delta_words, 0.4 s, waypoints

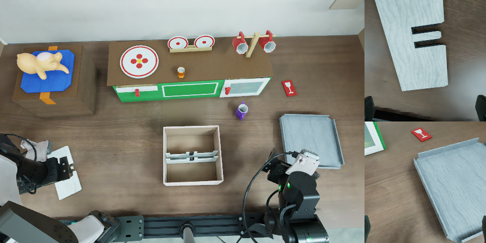R 330 672 131, 33 50 80, 92 3 -39, 94. L -392 700 75, 1 100 -3, 95 0 32, 89. Camera 791, 0 94 35, 100 0 0

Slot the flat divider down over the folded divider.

R right 0 L left 6 down 78 near 2 tipaway 1 ccw 7 open 1
